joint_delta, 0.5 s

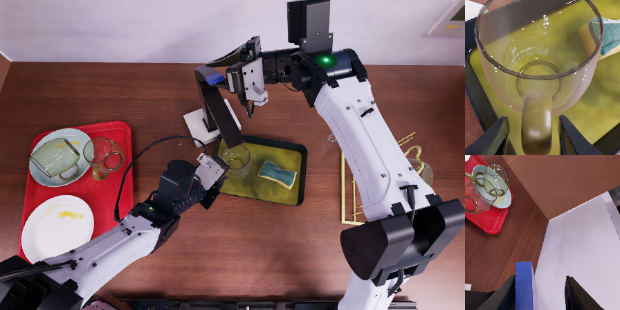R joints 14 123 121 -35 -66 -92, 467 40 319, 7 97 -25, 55 17 81, 29. L joints -27 94 34 19 12 12, 338 41 64, 57 -52 -63, -68 -73 -1, 35. Camera 149 -1 707, 36 1 -93, 2 -100 0

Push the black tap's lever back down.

R499473430567492485499 L503502487527506497501
